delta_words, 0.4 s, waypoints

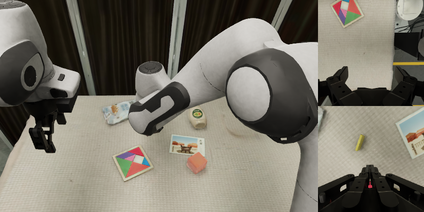R -19 714 585, -2 100 9, 80 7 -60, 1. L -246 480 374, 0 100 -1, 1 -1 -100, 85. Camera 784, 2 70 71, 100 -3 0

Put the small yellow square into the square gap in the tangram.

R right 11 up 1 away 24 tipnear 3 cw 10 tipright 1 open 43
